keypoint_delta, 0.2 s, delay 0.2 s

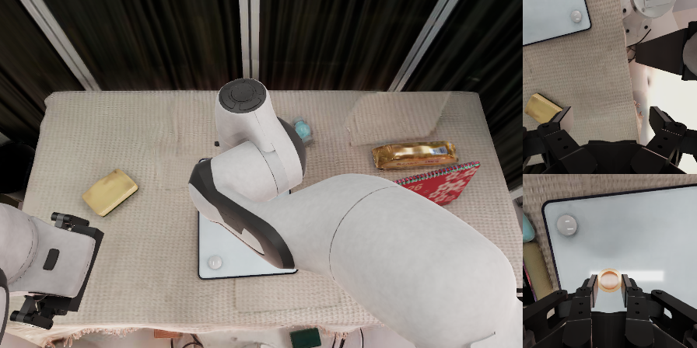R -17 766 313, 0 100 1, -3 1 -100, 27. L -261 567 73, -1 100 0, -16 -1 -99, 85. Camera 847, 2 92 39, 100 -3 0

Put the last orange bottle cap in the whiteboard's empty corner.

R419534554500500470504499524 L500500500
